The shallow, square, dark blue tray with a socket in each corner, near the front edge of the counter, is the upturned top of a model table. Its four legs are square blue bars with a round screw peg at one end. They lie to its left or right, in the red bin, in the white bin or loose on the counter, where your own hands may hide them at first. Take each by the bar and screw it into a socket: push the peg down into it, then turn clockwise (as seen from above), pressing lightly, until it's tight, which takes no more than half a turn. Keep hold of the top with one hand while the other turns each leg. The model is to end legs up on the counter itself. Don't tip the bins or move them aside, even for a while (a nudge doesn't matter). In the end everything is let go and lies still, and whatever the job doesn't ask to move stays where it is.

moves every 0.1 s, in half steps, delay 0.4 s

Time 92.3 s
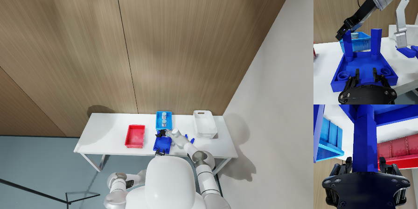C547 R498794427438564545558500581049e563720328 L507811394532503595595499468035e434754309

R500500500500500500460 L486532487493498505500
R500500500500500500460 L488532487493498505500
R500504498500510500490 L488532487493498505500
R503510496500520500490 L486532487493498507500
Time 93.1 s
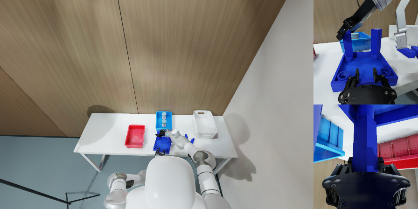C547 R497794427440564548562499578042e564719328 L507811394532503595595499468035e435754309

L488532487493498507500
L488532487493498507500
L488532487493498507500
L488532487493500505500
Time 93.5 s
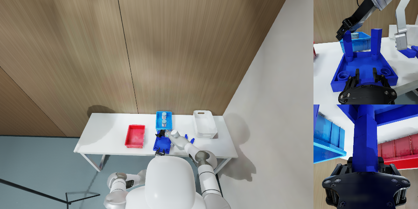C547 R497794427442564550564499577042e566719327 L507811394532503595595499468035e435754309

L488532487493500505500
L486532487493498507500
L486532487493498507500
L486532487493498507500
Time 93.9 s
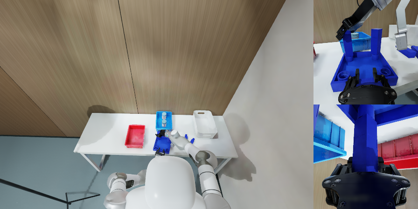C547 R498794427442564550564499577042e567719327 L507811394532503595595499468035e434754309

L486532487493498505500
L486532487493498505500
R500502500500510500490 L486532487493498507500
R502506498500520500490 L486532487493498507500
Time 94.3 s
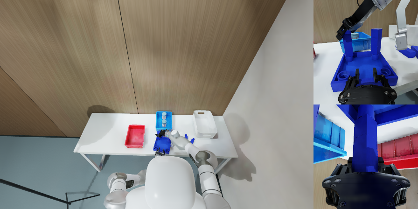C547 R498794427442564550564499577042e567719327 L508811394532503595595499468035e434754309

R500500500500500500490 L486532487493498505500
R500500500500500500490 L488532489493500505500
L488532489493500507500
L486532489493498507500
L486532489493498507500
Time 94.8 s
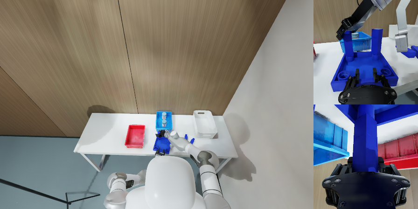C547 R498794427444564553569499573043e569719327 L507811394532503595595499468035e434754309

L486532487493498507500
R500504498500492500490 L486532489493498507500
R501508496500484500490 L486532489493498507500
R501512494500478498490 L486532489493498505500
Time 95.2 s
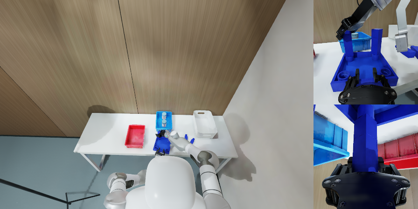C547 R498794427445564554569499572042e569719327 L508811394532503595595499468035e434754309

R501514494500478498490 L486532487493498505500
R503514495500488498490 L486532487493498507500
R503514495 L486532489493498507500
R503512495 L486532489493498507500
R503512495 L486532487493498505500
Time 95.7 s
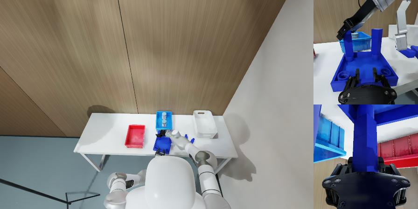C547 R498794427438563547561500579042e566720327 L508811394532503595595499468035e434754309

R503512495 L486532487493498505500
R503512495 L486532489493498505500
R503512495 L486532489493498507500
R503512495 L486532487493498507500
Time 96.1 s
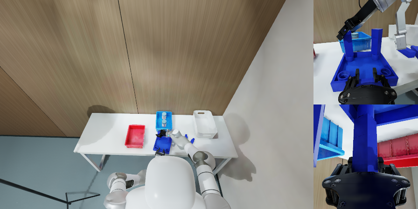C547 R498794427437562546558500581042e564720327 L508811394532503595595499468035e434754309

R503514495499510496490 L486532487493498507500
R503514495499520496490 L486532487493498505500
R500500500500500500490 L486532487493498505500
R500500500500500500490 L486532487493498505500
L486532489493498507500
R500500498 L486532487493498507500
L488532487493498507500
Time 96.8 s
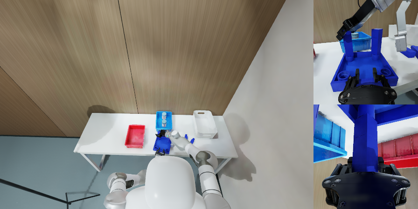C547 R498794427440563550563499577042e567720327 L508811394532503595595499468035e434754309

L488532487493498505500
L488532487493498505500
L486532487493498507500
R502504498500510500490 L486532487493498507500
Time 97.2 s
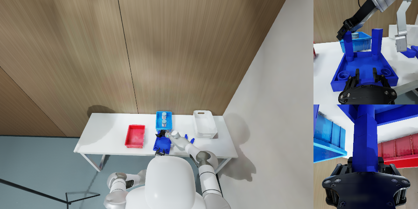C547 R498794427441562551564499577042e568720327 L507811394532503595595499468035e434754309

R502506498500520500490 L488532487493500507500
R500500500500500500490 L488532489493500505500
R500500500500500500490 L486532489493498505500
L486532489493498507500
R500500500 L486532489493498507500
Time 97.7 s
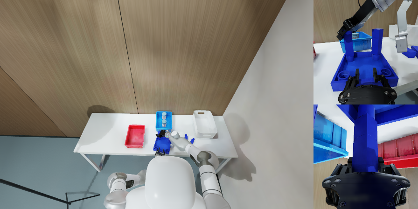C547 R498794427444563554568498573043e569720327 L507811394531503595595499469035e434754309

L486532487493498507500
L486532489493498507500
R500500500500500500524 L486532489493498507500
R500500500500500500524 L486532487493498507500
